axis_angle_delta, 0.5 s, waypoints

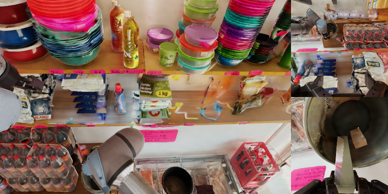R 491 181 -323, 56 -14 -82, 24 97 -1, 39. L 372 363 413, 45 1 -89, 2 100 2, 87. Camera -112 2 863, 71 -7 -70, -5 -100 5

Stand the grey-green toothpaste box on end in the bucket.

right position: 1.1 0.8 -9.0; rotation: 0.60 0.03 -0.80 0.1; gripper: 0.0
